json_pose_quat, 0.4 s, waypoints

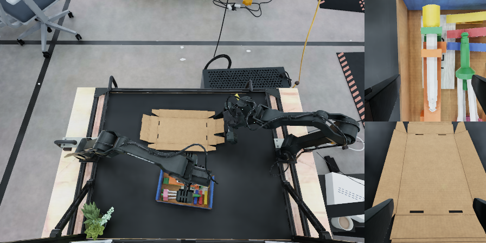R 112 -136 99, 2 82 -58, 100 -2 0, 78. L -136 -11 92, -3 -21 -98, -99 13 0, 71. Camera -294 19 1025, 42 0 -91, 1 -100 0
{"right": {"position": [0.112, -0.136, 0.099], "rotation": [0.323, -0.636, -0.619, -0.328], "gripper": 0.078}, "left": {"position": [-0.136, -0.011, 0.092], "rotation": [0.080, 0.655, -0.748, 0.072], "gripper": 0.071}}

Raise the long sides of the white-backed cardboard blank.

{"right": {"position": [0.112, -0.136, 0.100], "rotation": [0.323, -0.635, -0.619, -0.329], "gripper": 0.080}, "left": {"position": [-0.136, -0.011, 0.100], "gripper": 0.080}}
